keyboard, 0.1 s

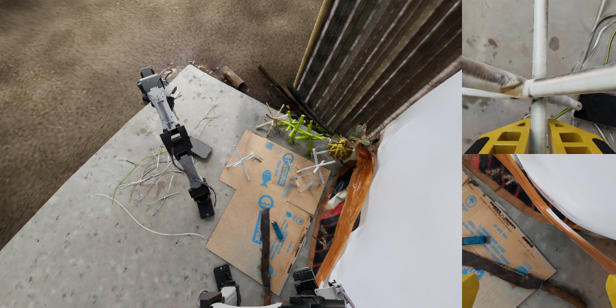R 262 837 -112, 44 89 15, 28 2 -96, 94. L -305 915 643, 2 97 25, 96 5 -28, 10. Camera 1137, 0 92 40, 100 0 0

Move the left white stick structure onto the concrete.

L> a10 f9 s1 k1 q4 l1 x10
